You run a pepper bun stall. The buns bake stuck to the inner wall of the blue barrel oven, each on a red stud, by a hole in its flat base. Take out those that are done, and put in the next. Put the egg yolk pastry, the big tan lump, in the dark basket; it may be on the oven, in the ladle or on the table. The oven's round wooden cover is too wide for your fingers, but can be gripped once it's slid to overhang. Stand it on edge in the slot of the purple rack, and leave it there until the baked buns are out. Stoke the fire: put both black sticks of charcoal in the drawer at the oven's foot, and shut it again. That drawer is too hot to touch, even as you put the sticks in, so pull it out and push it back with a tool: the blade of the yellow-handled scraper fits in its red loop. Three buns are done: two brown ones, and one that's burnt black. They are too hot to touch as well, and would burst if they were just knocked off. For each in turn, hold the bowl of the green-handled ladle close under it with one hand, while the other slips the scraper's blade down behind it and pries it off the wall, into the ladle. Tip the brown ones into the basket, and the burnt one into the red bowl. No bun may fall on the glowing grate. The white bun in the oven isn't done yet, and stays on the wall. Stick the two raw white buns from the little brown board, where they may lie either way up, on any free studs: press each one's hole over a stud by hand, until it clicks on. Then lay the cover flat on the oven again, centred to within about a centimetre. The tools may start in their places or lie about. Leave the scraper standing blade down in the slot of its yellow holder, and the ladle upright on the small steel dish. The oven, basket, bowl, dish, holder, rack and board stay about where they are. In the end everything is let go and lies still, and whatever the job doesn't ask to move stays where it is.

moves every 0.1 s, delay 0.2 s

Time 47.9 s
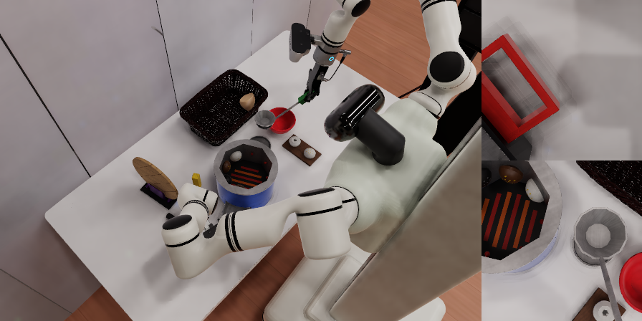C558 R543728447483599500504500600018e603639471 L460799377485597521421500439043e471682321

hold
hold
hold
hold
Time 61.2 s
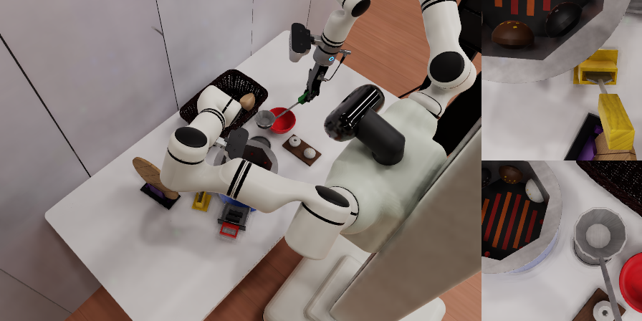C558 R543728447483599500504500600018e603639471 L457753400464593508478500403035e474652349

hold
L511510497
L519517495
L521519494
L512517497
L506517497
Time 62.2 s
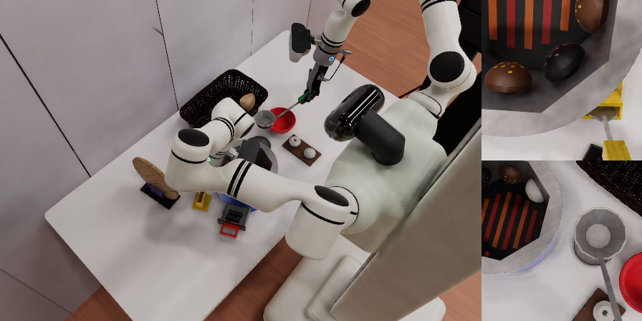C558 R543728447483599500504500600018e603639471 L464763399464593508477500403035e474657352

L498507500
L497508500
L497508500
L498507500
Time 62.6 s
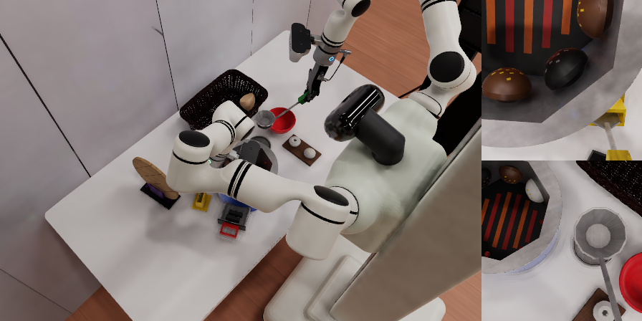C558 R543728447483599500504500600018e603639471 L464766399464593508478500403035e474659353

L499504499500500500465
L499502499500500501465
L499501499500500500479
L500501500500501500482
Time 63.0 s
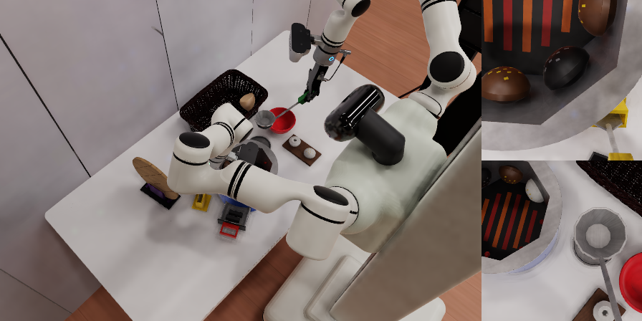C558 R543728447483599500504500600018e603639471 L463767399464593508478500402019e474661353

L500501500501500500482
L500501499501500500481
hold
hold
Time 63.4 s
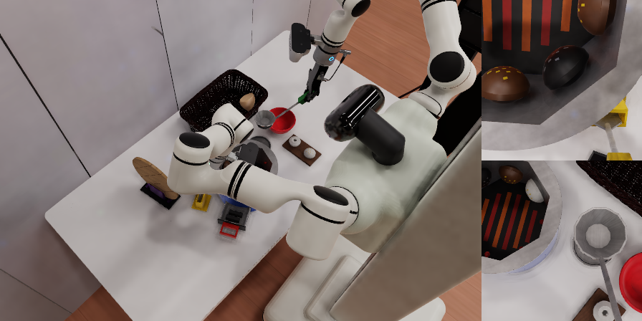C558 R543728447483599500504500600018e603639471 L463767399464593508477500403019e474661353

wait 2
L500487500
L500473500
L499464500500498500490
L498464498500497500490
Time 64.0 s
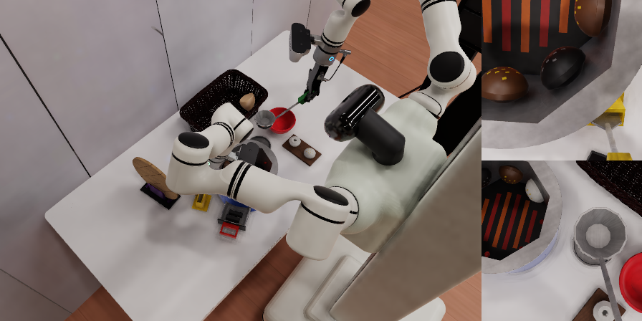C558 R543728447483599500504500600018e603639471 L464762399464593509477500403019e474658352

L503475490501488500490
L508487482501479499490
L513496479501477498490
L512500480501476498490
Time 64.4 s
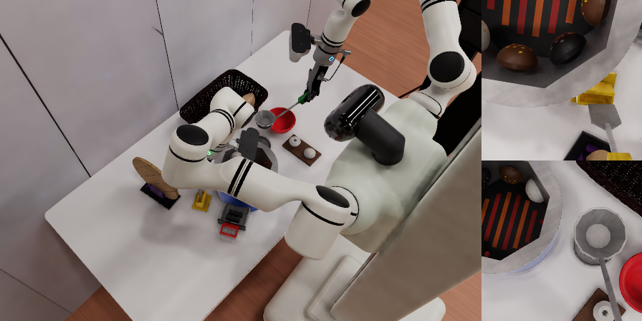C558 R543728447483599500504500600018e603639471 L465753395465594503495501400019e474651351

L513502479501476497490
L513502479501476497490
L513502478500476498490
L513502478500476498490
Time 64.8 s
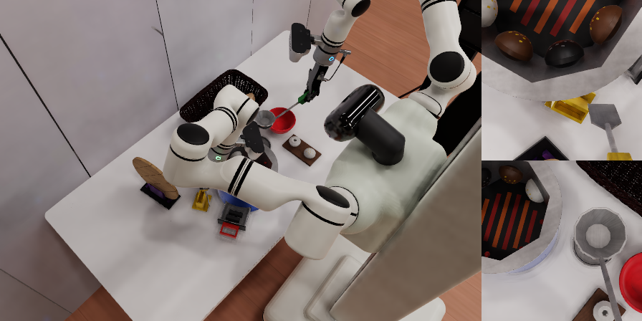C558 R543728447483599500504500600018e603639471 L471753387469595493532503405019e474652351

L514503479501476497490
L513503478500476497490
L512502478500476498490
L512501479500475498490
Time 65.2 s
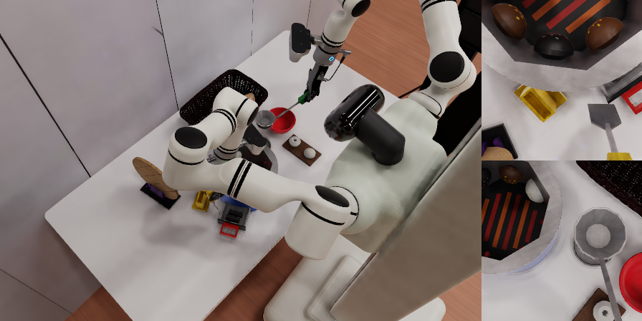C558 R543728447483599500504500600018e603639471 L477754378477596484564502423019e473653349

L512501478500475498490
L512502478500475499490
L511502481500479499490
L509501484500482498490
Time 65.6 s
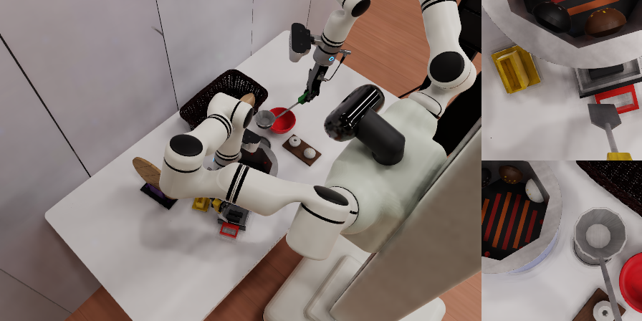C558 R543728447483599500504500600018e603639471 L482755370487597478588501452019e472653345

L506500489501487499490
L504500491500491499490
L502500496500496499490
hold
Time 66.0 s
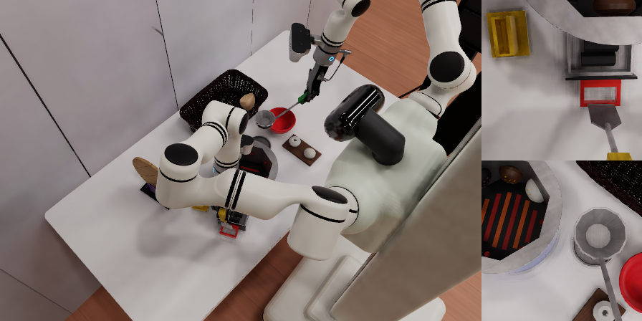C558 R543728447483599500504500600018e603639471 L486755365494597476595499470019e471653342

hold
hold
L500509501
L500518503
L502520502
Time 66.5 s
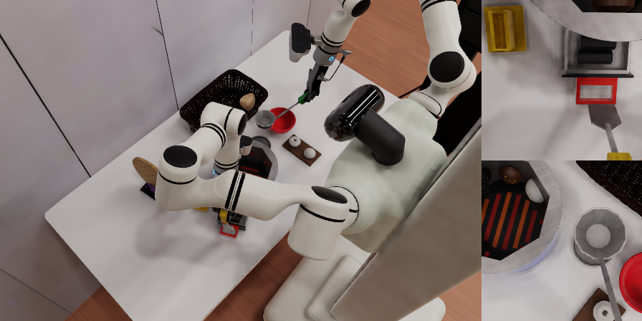C558 R543728447483599500504500600018e603639471 L486756365494597476596499472019e470655341

L502517502501500500490
L502515501
L501515500
L504509508
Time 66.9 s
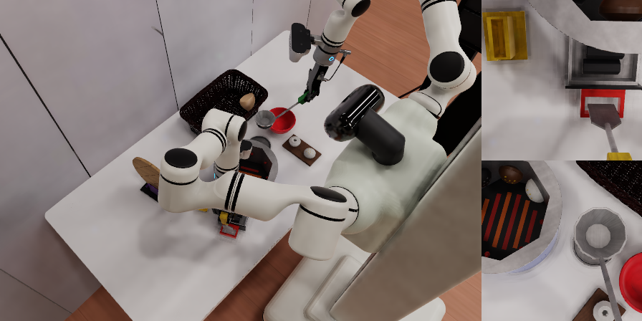C558 R543728447483599500504500600018e603639471 L486763366494597477596499472019e470659343

L506503515
L508500523
L509500527
L510500529
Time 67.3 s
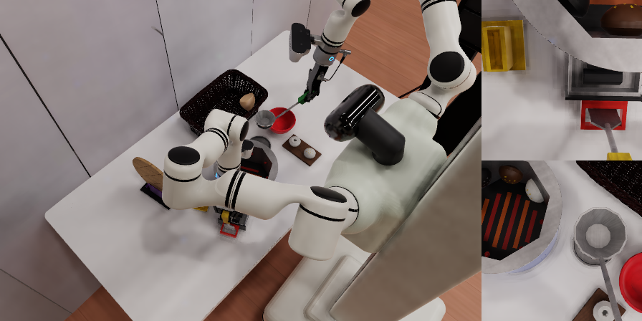C558 R543728447483599500504500600018e603639471 L487766371494597476596499473019e472662348

L509500526
L507500520
L506500515
L503500507
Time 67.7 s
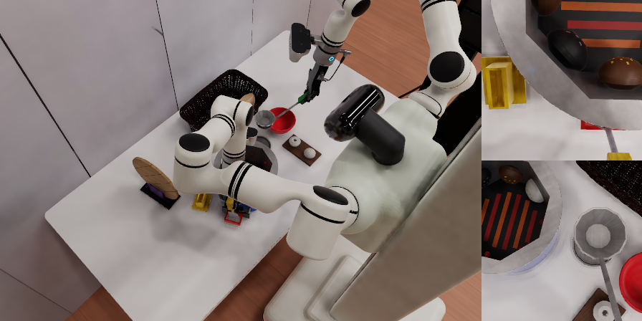C558 R543728447483599500504500600018e603639471 L490766381494597477596499472019e475664355

L502500503
L500500497
L499500492
L497491490
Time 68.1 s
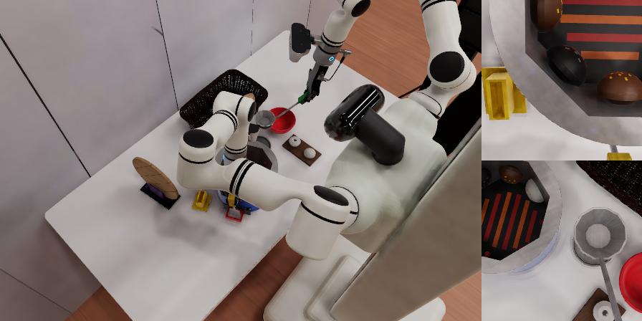C558 R543728447483599500504500600018e603639471 L491766382494597477596499472019e476663356

L496481491
L497478494
L497479495
L498484496
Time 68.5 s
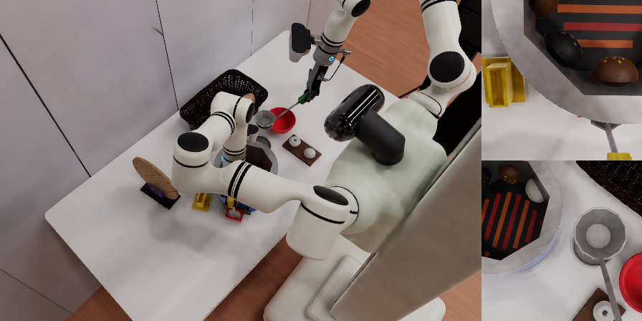C558 R543728447483599500504500600018e603639471 L490760379494597477596499472019e474660353

L498489497
L499494498
L500498499
hold
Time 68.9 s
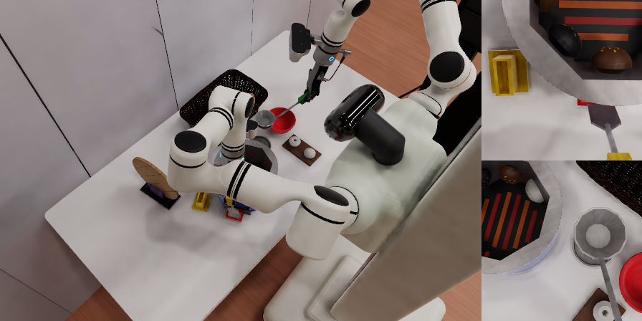C558 R543728447483599500504500600018e603639471 L489756378494597477596499472019e474657352

hold
R489501496500489500490 L498491501498512500490
R479501493500479500490 L496482503497523499490
R475502489500476500490 L496479505498526499490
R476503489500475500490 L495480505498525499490
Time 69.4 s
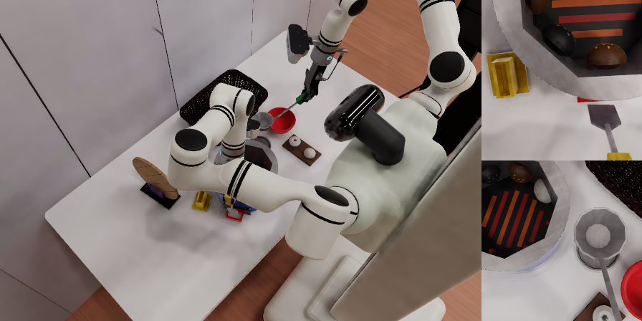C558 R539728446483598498488500599018e599641471 L489752378491597476590497456019e474655352

R475504489499475500490 L495480504497526499490
R475504489499476500490 L495480505497526500490
R476505488499476500490 L496481505498526500490
R476505487499475500490 L496482505498526499490
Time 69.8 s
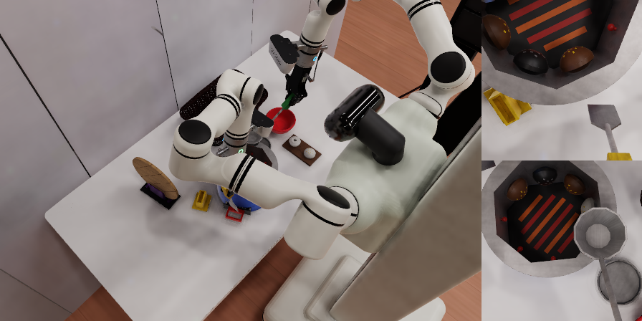C558 R528729443484598492453500588018e589646470 L487744380484596477566493425019e476651354

R476506487500475500490 L495483506498525499490
R476507487500476499490 L496485507499525499490
R480507489500479499490 L497487507500526498490
R483507489500482499490 L498488506499526498490
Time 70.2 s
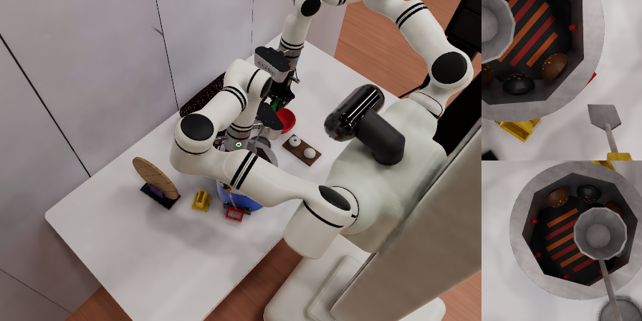C558 R518731439488598486424500565018e578650466 L486738383479596482533490406019e477647354

R489505492499487499490 L498490507500525498490
R492503493499491500490 L499492508500526498490
R497502496500495500490 L499494508501525498490
R499501497 L501495509501525497490
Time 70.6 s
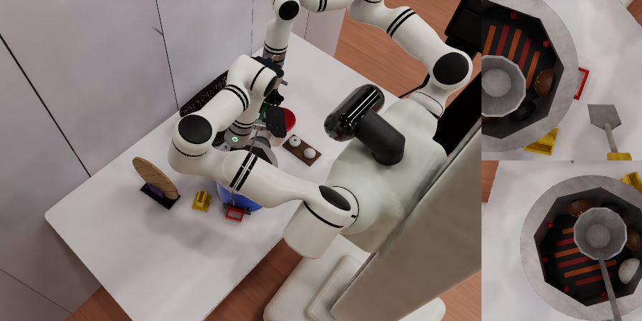C558 R513733437491598484412500548018e571653462 L486733386477597490493489401019e476645351

L501496509501525497490
L502496509502525497490
L503496508502525498490
L503496508502525498490
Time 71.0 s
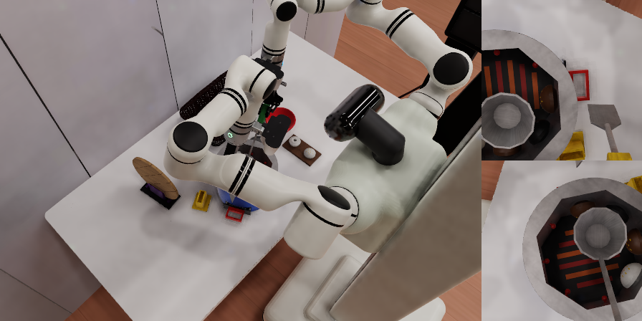C558 R512733436491598484412500547018e570653461 L487731390480598500455491411019e474645347

L504495508502525498490
L503495508503525499490
L505495508504525499490
L505496507504525499490
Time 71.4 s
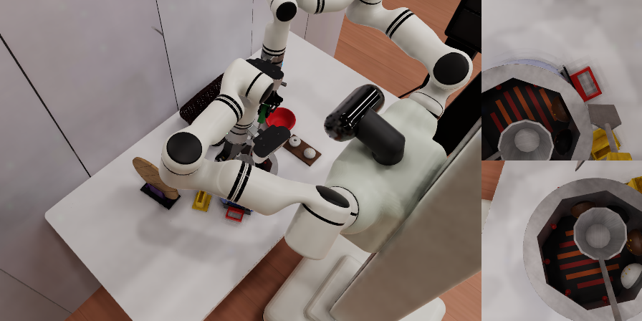C558 R512733436491598484412500547018e570653461 L489729394485598510424495435019e473645342

L505496507504525499490
L506495507503524499490
L507495507504524499490
L507495507504525499490
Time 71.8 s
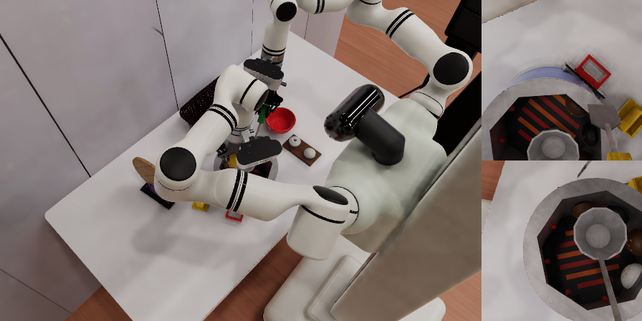C558 R512733436491598484412500547018e570653461 L491727397492598520405499469019e471646336

L507496506504525499490
L508495507504524499490
L506496506504520499490
L505496506503517498490
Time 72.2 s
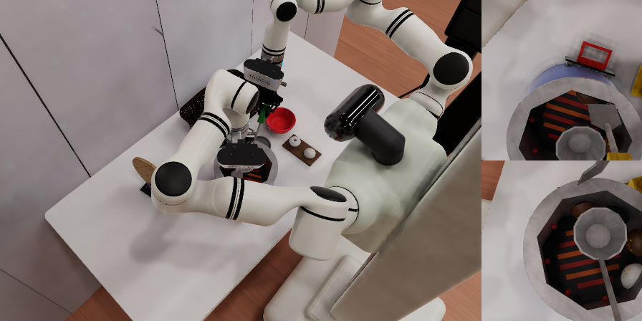C558 R512733436491598484412500547018e570653461 L495725400502596527400500508019e470649331

L503497504502512499490
L503498503501508499490
L503500501501505499490
hold
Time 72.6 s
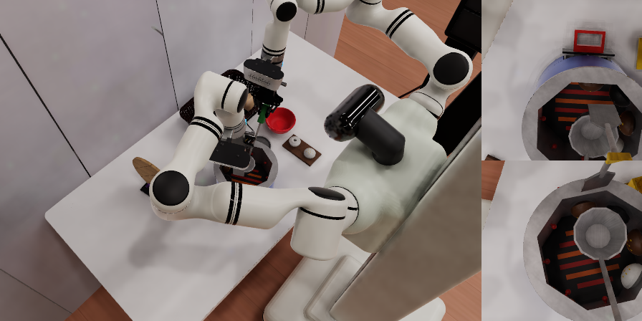C558 R512733436491598484412500547018e570653461 L496723402509595529404500528019e469651329

hold
hold
hold
R501515500499501500490
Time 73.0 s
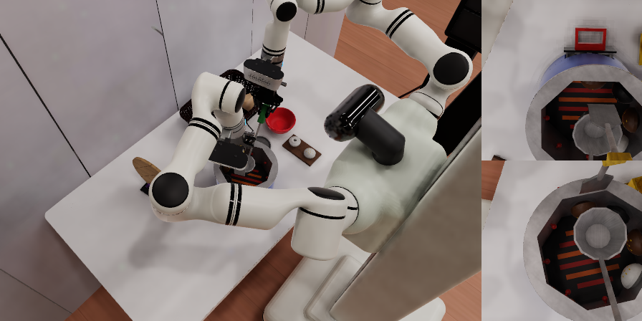C558 R512733436491598484412500547018e570654461 L496724402510595530404501528019e469651329

R501530500
R503536502
R502534502
R501530501 L499511499
R501527500 L499521498499500500490
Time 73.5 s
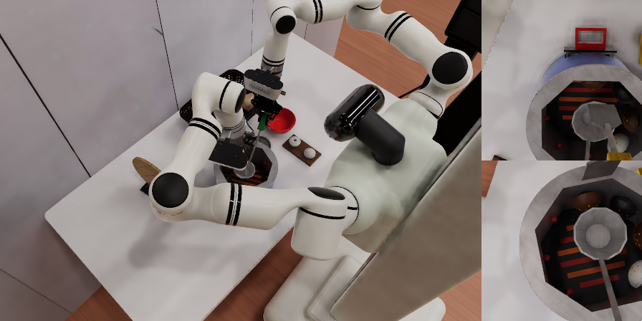C558 R513746436491598484412500547018e570660462 L496724402510595530404501529019e469652329

R499521496 L500527495
R498517493 L501526497
R496512488 L501522495
R496509487 L500517495
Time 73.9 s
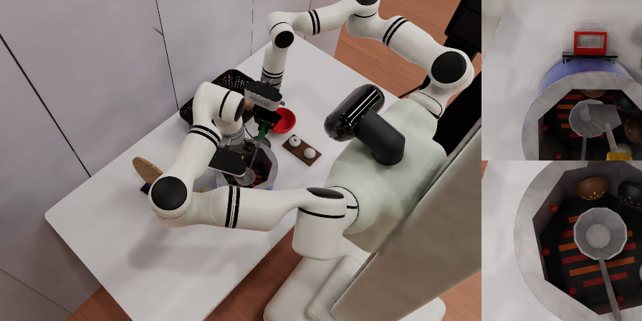C558 R513755435491598483412500547018e570665462 L496733401509595529404501529019e468656328

R496505487 L499511494
R496503487 L499508493
R497502493 L499504495
R498501498 L498502497
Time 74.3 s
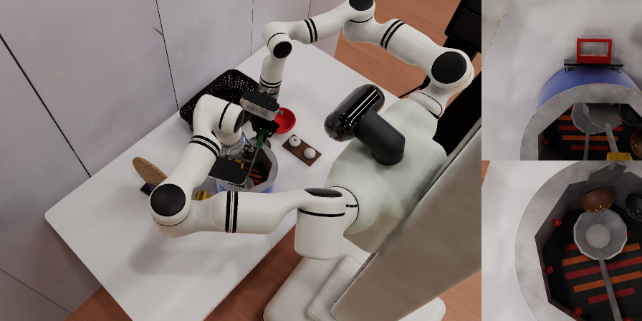C558 R511757430491598483412500548018e568666460 L496738399510595529404501529019e468659326

hold
hold
hold
hold
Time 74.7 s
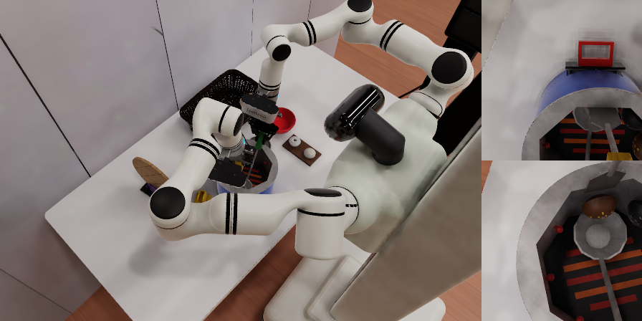C558 R511758429491598483412500548018e567666460 L496738399510595529404501529019e468660326

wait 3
L500505499
L500509500
L501510500
L502510500
L502506500
L502503500
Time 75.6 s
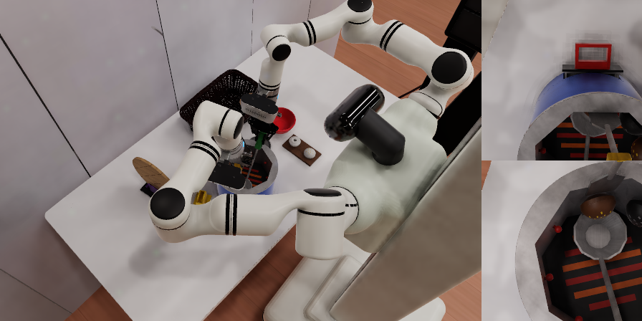C558 R511758429491598483412500548018e567666460 L495741399509595529404500529019e468661326

L503501504
L504500508
L504499511
L504499512502500500490
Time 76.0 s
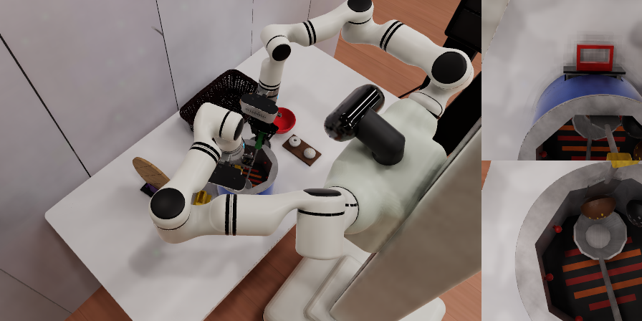C558 R511758429491598483412500548018e567666460 L496742400510595529404501529019e468662327

L503500507
L503499503
L503499502
L502499502
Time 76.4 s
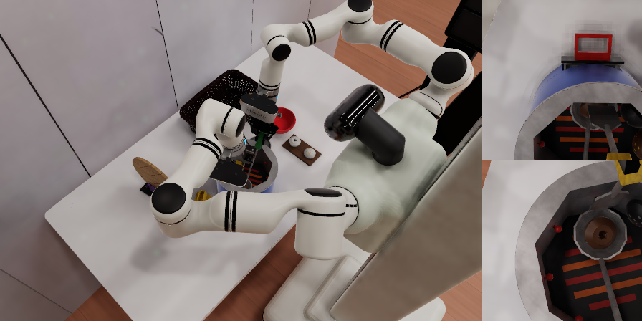C558 R511758429491598483412500548018e567666460 L496742402509595530404500529019e468662329

L502499502
L502500502
L502500501
hold
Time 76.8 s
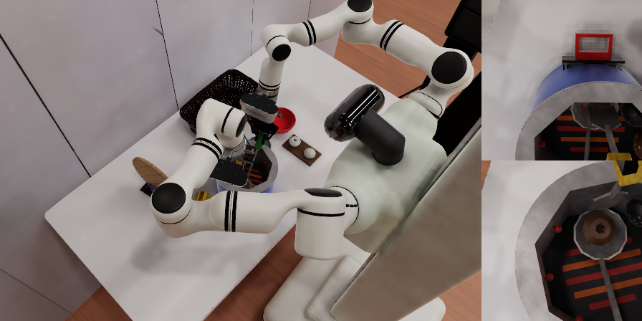C558 R511758430491598483412500548018e567666460 L497742402509595530404500529019e468662329

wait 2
L500488500
L499476499
R503497507 L497474500
R504494514 L496479499
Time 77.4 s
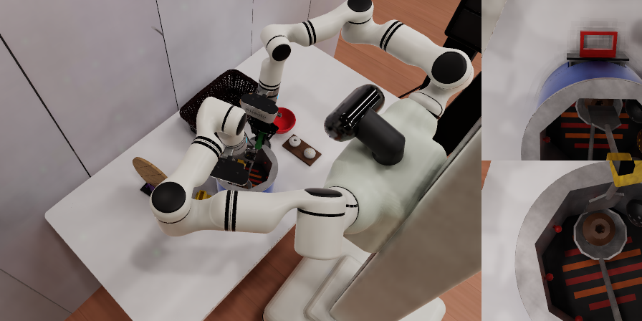C558 R511758430491598483412500548018e567666460 L498738402510595530404501529019e468660329

R505491517 L497485499
R505489515 L497489499
R503480510 L498494499
R502472505 L498498500
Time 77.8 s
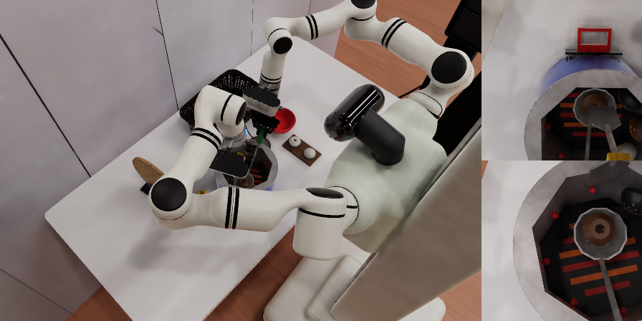C558 R512754435491598483412500547018e569664462 L497731402510595530404501529019e468656329

R499463500
R499458498
R497458508501498503490
R495461520502496505490
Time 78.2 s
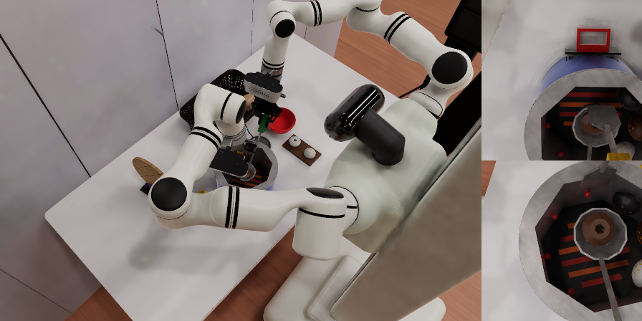C558 R513741436492598483412501547018e571658463 L497731402510595530404501529019e468656329

R494476540504494509490
R491488550505492513490
R492498558507492513490
R490500556508492513490
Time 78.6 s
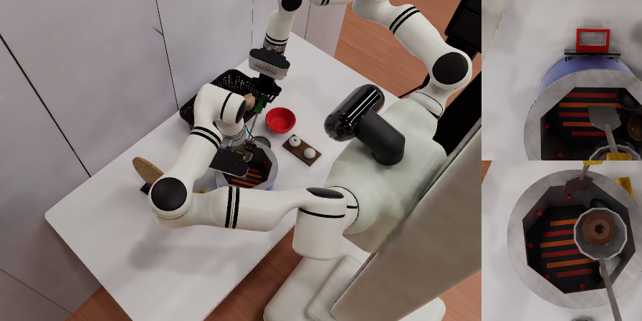C558 R510730449481597486408487537018e577653466 L497731402510595530404501529019e468656329

R490504554509491512490
R490506555510491512490
R491510554511491512490
R491513553512491513490
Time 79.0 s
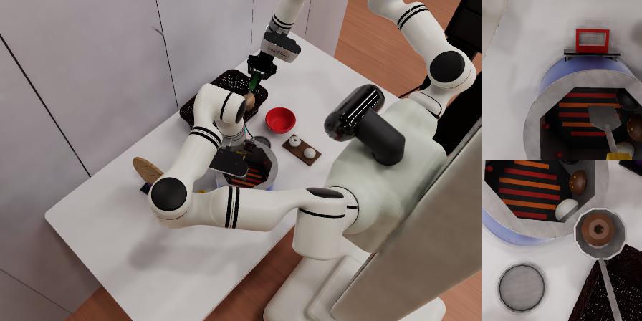C558 R504731471464593495408466518018e587656472 L497731402510595530404501529019e468656329

R492517551512491513490
R493520550511491514490
R494526543509492512490
R496532535507494509490
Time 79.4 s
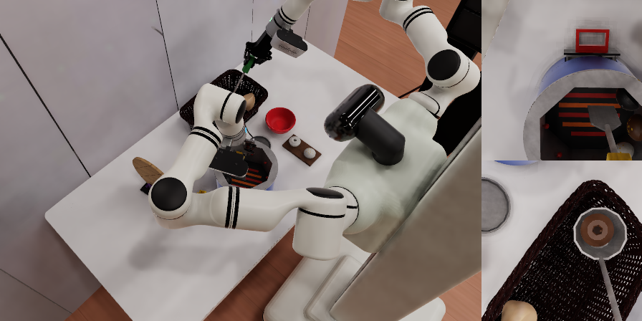C558 R500737492446584504416446495018e595665475 L497731402510595530404501529019e468656329

R497535515503497505490
R499536503
R502527496503497505490
R504519495507494509490
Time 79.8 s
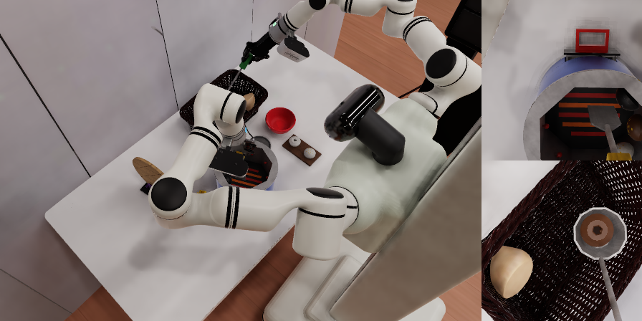C558 R498750502439579506421440486018e600676475 L497731402510595530404501529019e468656329

R508512495510493511490
R509507496511494513490
R509506496511494513490
R510508498510494512490
